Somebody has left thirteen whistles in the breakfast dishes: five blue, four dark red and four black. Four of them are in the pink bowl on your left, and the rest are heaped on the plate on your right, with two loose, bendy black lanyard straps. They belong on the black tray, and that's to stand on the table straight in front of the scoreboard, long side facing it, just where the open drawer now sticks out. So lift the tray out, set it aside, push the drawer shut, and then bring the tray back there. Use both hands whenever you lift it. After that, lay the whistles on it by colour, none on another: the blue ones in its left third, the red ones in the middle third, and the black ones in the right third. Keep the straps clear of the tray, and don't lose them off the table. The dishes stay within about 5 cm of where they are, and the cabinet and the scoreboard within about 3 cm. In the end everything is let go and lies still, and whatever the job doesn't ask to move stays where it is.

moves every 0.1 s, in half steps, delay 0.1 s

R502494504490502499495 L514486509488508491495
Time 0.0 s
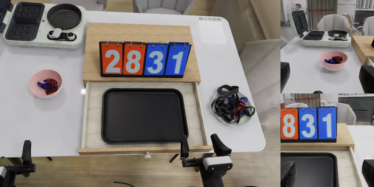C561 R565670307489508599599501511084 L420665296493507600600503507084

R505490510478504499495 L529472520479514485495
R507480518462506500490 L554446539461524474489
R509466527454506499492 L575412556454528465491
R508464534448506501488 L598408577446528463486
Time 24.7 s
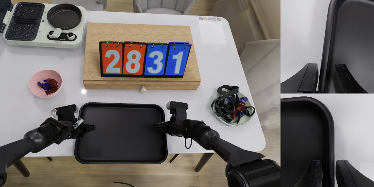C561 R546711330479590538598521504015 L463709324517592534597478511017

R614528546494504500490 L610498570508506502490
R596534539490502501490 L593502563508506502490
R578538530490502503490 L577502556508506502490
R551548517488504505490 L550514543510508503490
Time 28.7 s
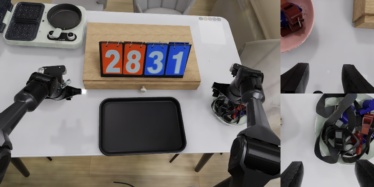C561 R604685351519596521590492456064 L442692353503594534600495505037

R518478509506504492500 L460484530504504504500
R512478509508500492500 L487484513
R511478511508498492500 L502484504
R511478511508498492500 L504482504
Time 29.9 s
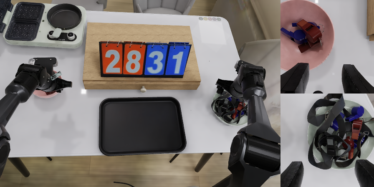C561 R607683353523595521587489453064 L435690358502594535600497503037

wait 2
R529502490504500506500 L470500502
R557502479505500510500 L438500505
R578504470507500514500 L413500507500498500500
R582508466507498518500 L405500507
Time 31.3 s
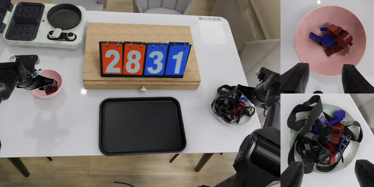C561 R622683347515595527588500452064 L420690359502593535600497503037

hold
hold
hold
hold
R513514513502516498479 L504500506496486496505
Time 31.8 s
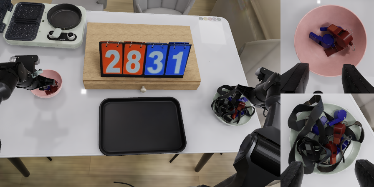C561 R622683348514595527588501452064 L420690359502594535600496503037

R527526527504532496479 L505500510495472490505
R545540549506556492490 L509500517489450479500
R559546563509570490500 L513500521487436473500
R559550565511570489500 L517500523486426471500
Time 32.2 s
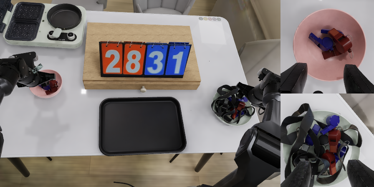C561 R627689352521595524576500435044 L421690362503594533597489522042

R557550559511564489500 L517502521484422469500
R546550543509540488500 L519502519482420469500
R538550530507520490500 L517504517482420469500
R525526517504506492500 L517504513482422469500
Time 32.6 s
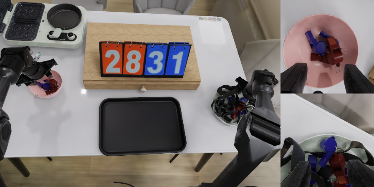C561 R634702360531593518551500414044 L422691367505596527576479562042

R515500511502500492500 L517504511484424469500
R512482505502500492500 L518526507479448479500
R512474503502500492500 L516548507477472489500
R510476503502500492500 L512538499482490495500
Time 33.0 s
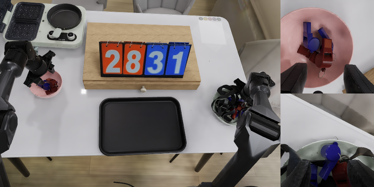C561 R635706362531593518550500414044 L424695371509597521545477586042

R510476501502500492500 L509516490488496497500
R508478500502500494500 L509494488494498500500
R504482500 L507484490
R502486502 L507484488
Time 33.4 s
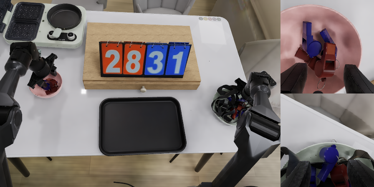C561 R637705362533592518550499414044 L424701371509598516543481588042

R500492500 L505486488
L505488490
L502488494
L500488498
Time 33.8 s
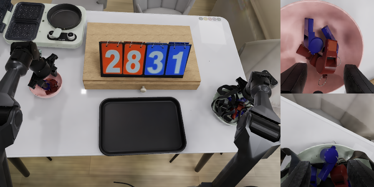C561 R637703362534592519550500414044 L425700370510598514542483589042

L498494500
hold
hold
hold
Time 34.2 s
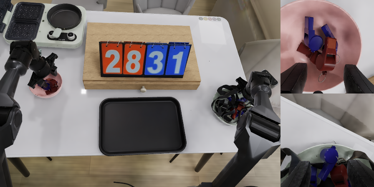C561 R637703362534592519550500414044 L425699370510598515542482589042

R504510502 L500512502
R510518505 L502524502498500500500
R516530507 L504534504
R521542511 L504544504496500500500
R523546511 L504548506
R521544511 L504548504
R516528507 L502536502
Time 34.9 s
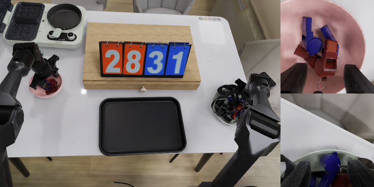C561 R639709363534592519550499414044 L426703371510599514542483589042

R512516505 L500526500
R508510500 L500518500
R508508500 L500516498
R506508500 L500518498
